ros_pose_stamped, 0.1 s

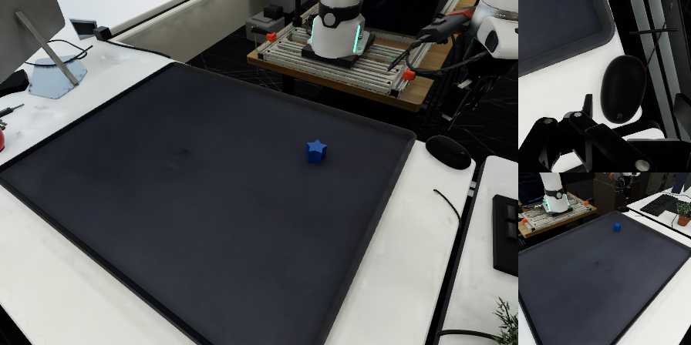R 283 391 93, -2 -2 -100, -94 34 1, 78. Camera 887 350 488, -52 -41 -75, -56 82 -6
pose: {position: {x: 0.2834, y: 0.3907, z: 0.0926}, orientation: {x: 0.576, y: -0.817, z: 0.002, w: 0.013}}
gripper: {position: 0.0777}

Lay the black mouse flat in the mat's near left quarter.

pose: {position: {x: 0.2870, y: 0.4043, z: 0.0865}, orientation: {x: 0.583, y: -0.812, z: 0.002, w: 0.004}}
gripper: {position: 0.0776}
